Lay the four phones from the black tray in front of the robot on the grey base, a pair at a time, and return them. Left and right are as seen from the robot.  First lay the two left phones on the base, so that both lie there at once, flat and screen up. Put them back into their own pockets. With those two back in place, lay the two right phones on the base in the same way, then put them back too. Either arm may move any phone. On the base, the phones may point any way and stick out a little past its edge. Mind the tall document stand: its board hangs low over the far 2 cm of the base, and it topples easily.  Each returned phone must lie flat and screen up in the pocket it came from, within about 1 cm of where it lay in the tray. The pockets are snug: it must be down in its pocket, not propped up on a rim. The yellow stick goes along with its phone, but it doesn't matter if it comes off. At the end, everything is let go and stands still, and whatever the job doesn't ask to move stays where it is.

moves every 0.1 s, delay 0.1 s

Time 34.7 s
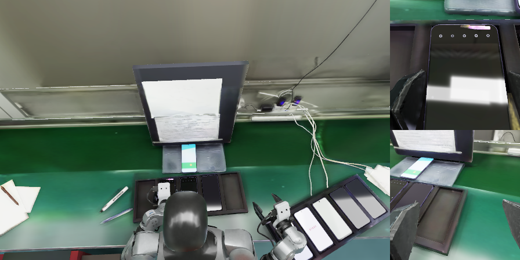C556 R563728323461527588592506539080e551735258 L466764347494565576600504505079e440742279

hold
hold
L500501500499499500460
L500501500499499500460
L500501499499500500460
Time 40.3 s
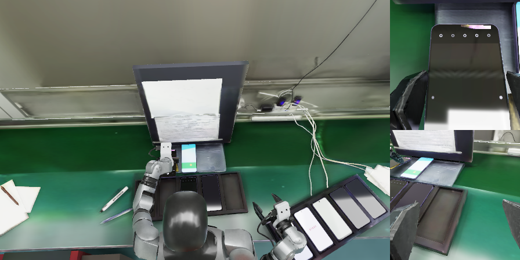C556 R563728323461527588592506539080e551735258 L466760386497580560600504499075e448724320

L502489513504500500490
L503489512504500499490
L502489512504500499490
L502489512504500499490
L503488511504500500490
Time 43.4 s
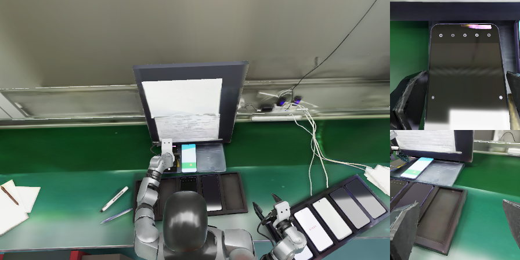C556 R563728323461527588592506539080e551735258 L466763394498579561600503500075e453719324

L498503501
L498504501501500501490
L498504502503500501490
L498505503504500501490
L499505502503500501490
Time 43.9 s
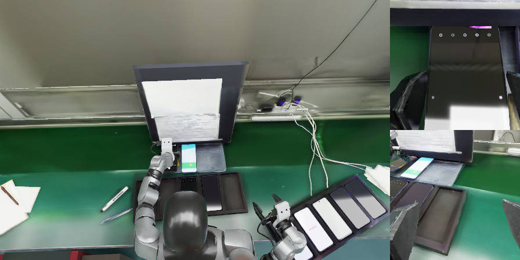C556 R563728323461527588592506539080e551735258 L466763395498578563600503500075e454719324

L499505500504500501490
L499506498506500501490
L500506497507501501490
L500506497507501501490
L500505498504501501490
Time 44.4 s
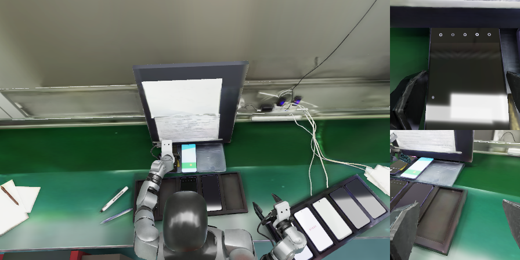C556 R563728323461527588592506539080e551735258 L466764395497572569600503501075e452723322

L500503498
L499503498
L499503498
L498504498
L498503499
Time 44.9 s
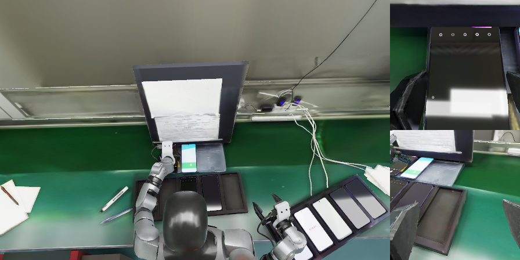C556 R563728323461527588592506539080e551735258 L467764395498570571600503500075e451725321

L498503499
L498503499
L498502499
L498502499
L499502499
L499502499
L499502499
L499502499
L499502499
L499502499
L499501499
L499501499
L499502499
L499502499499500501514
L500501499499500501505
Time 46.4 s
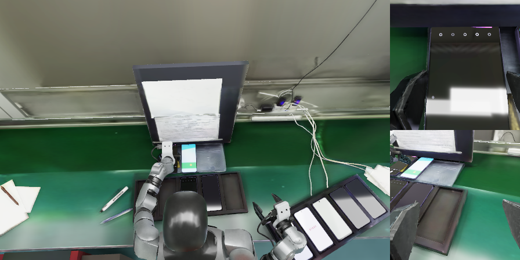C556 R563728323461527588592506539080e551735258 L466765395498570572600503500075e451725320

hold
hold
hold
hold
L501495500502499498500
L501492500504497496500
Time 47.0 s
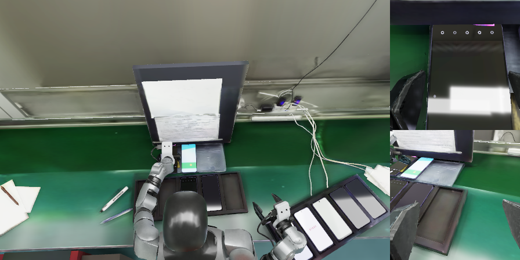C556 R563728323461527588592506539080e551735258 L466765395497570571600504500079e451725320

L501489501505496494500
L501487502506495493500
L501489504506496494500
L502493504504498495500
L502497503502499496500
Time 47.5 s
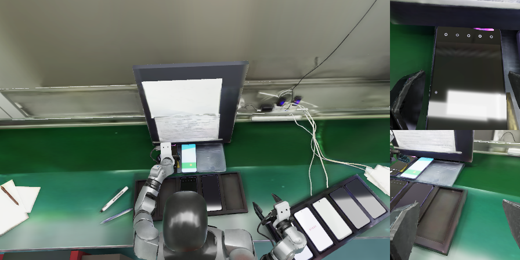C556 R563728323461527588592506539080e551735258 L465763394496567574600501505079e450727318

L502499502502499497500
L502499502502499497500
L503498502501500497500
L503497502501500497500
L503497502
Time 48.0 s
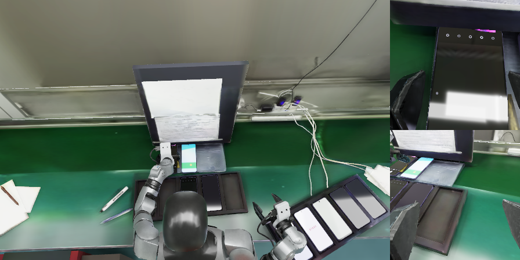C556 R563728323461527588592506539080e551735258 L465763394495567574600500506079e450727318

L503496503502500497500
L503497503
L502498502
hold
hold
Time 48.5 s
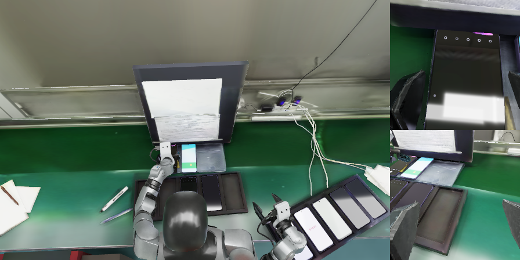C556 R563728323461527588592506539080e551735258 L465763395497566575600498506079e450727318

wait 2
L500501500
L500502500
L500503500
L500504499
L501504499
L501503499
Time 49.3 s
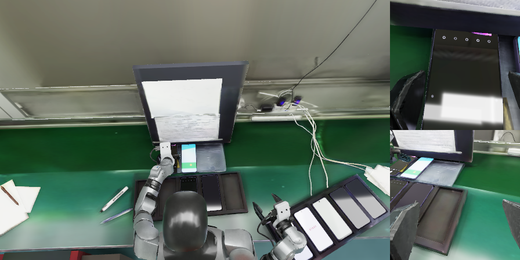C556 R563728323461527588592506539080e551735258 L466763395497566575600496507079e450728318

L501503499
L501503499
L500503499499502504500
L500504499499504506500
L500505499499506507500
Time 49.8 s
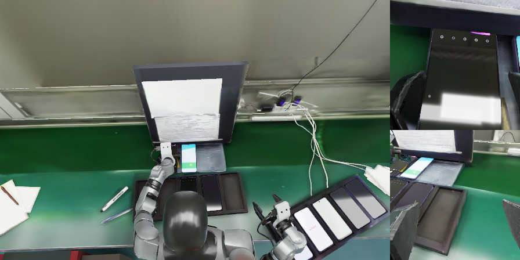C556 R563728323461527588592506539080e551735258 L466763395497565576600497506079e451728318

L500504499499506507500
L499504499499504506500
L499503499499503504500
L499503499
L499503498
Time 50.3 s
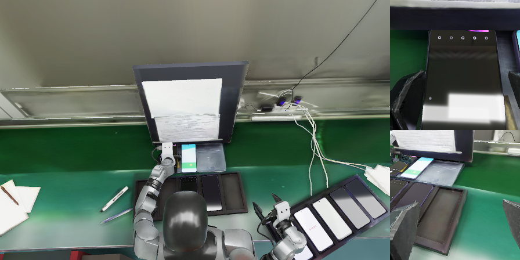C556 R563728323461527588592506539080e551735258 L467764395497565576600503501079e451727319

L499502499
L499502499
L499502498
L499502499
L499502499
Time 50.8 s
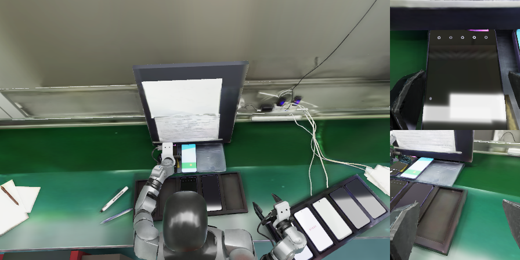C556 R563728323461527588592506539080e551735258 L467764395498565576600504500079e450727319

L499502499
hold
L499502499
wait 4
L498497499500498498500
L497494499500496496500
L497492499500495494500
L498487502501495493500
L500489504502496494500
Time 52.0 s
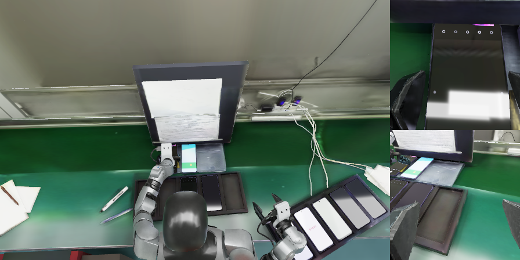C556 R563728323461527588592506539080e551735258 L466764394497567574600502503079e450727318

L500492504503498496500
L502494504503499497500
L503495504503499498500
L503493505503499498500
L503494504502500498500
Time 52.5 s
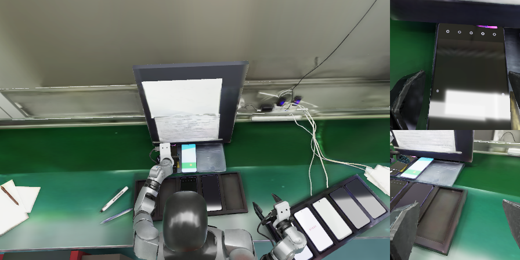C556 R563728323461527588592506539080e551735258 L465764394496567574600499505079e450728318

L503493504
L503493504
L502493504
L502493504
L502494503
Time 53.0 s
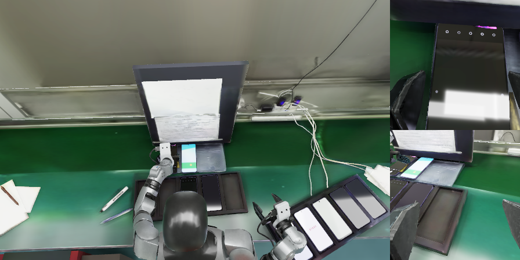C556 R563728323461527588592506539080e551735258 L465764394497567574600499505079e450727318

L501495502
L501497501
L500498501
hold
hold
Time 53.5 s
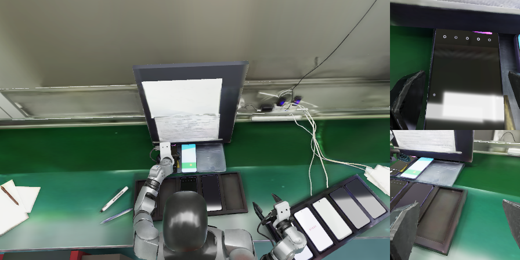C556 R563728323461527588592506539080e551735258 L466763395498566575600497505079e450727318

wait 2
L499502500
L499503500
L499504500
L500504499
L501504499
L503504499
L503505499
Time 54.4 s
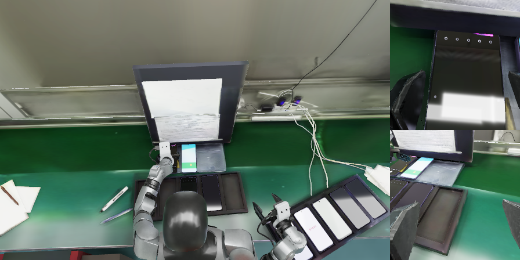C556 R563728323461527588592506539080e551735258 L465763395498566575600496506079e450727318

L503504499
L502503499500502504500
L502503499500503506500
L501503499500505507500
L501504499500505507500
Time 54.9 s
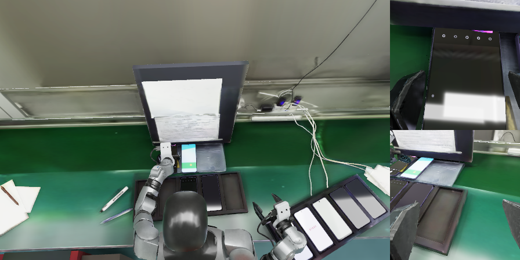C556 R563728323461527588592506539080e551735258 L466764395497566575600499505079e450727318

L501504499499504505500
L499503499499502503500
L499503499
L499503499
L499503499
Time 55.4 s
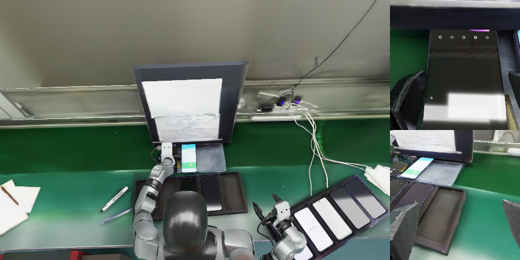C556 R563728323461527588592506539080e551735258 L466764395498566575600502501079e450727319

L500502499
hold
hold
hold
L501500500501500500460
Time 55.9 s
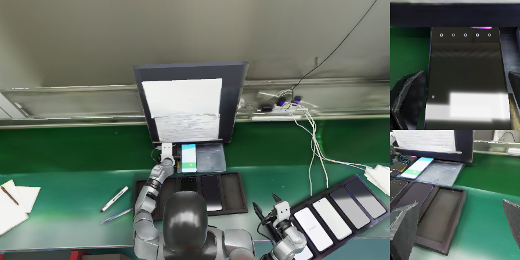C556 R563728323461527588592506539080e551735258 L466765395497566575600504501079e450727319

L501500500500500500460
L500500500500500500460
L500500500500500500460
L501500500500500500460
L500499500
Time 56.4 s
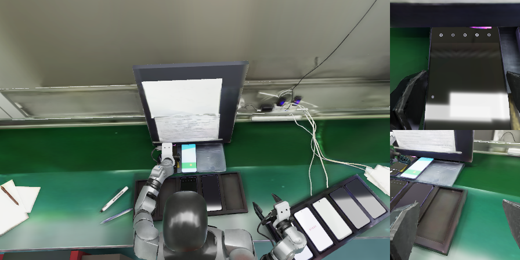C556 R563728323461527588592506539080e551735258 L466765395497566575600504500075e450726319

L500497500498500500490
L500496501494500500490
L500494502491500499490
L500494502489499498490
L500495501488499498490
L500497501488499498490
